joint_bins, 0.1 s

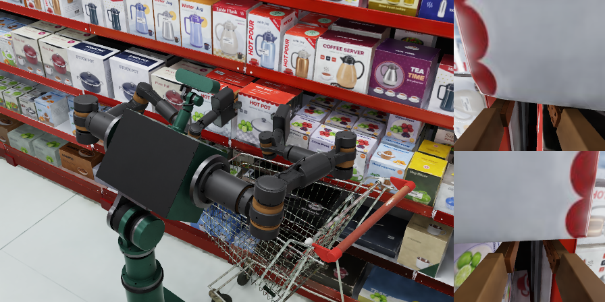R joints 33 84 -7 -92 -18 68 9, 778 -52 236, 93 34 12, -12 -2 99, 23. L joints -33 74 20 -105 19 96 -18, 748 179 237, 99 2 12, 12 2 -99, 26. Base. Head 0 30. Camera -730 -983 1237, 64 53 -56, 64 -77 0

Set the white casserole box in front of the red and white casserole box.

126 129 127 129 125 128 129 78 130 128 130 130 130 128 126 87 128 128 128 128 128
